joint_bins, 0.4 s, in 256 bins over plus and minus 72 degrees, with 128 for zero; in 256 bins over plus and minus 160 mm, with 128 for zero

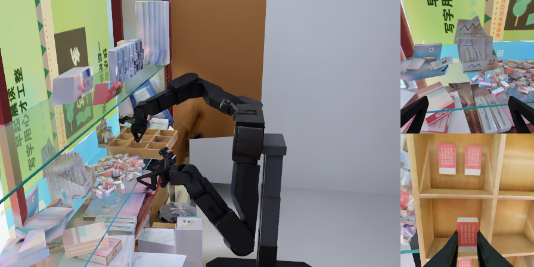R joints -103 36 111 -87 -108 -51 68, 650 -244 75, 16 -11 -98, -4 -99 11, 21. L joints 4 -20 17 136 33 -2 -58, 496 280 142, 98 -15 -9, -15 -99 0, 99. Torso joints 100. Base. Camera 165 1639 806, 9 -94 -34, -100 -9 0

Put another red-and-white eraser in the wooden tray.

128 128 128 127 127 124 127 46 128 128 128 128 128 128 128 253 128 128 128 128
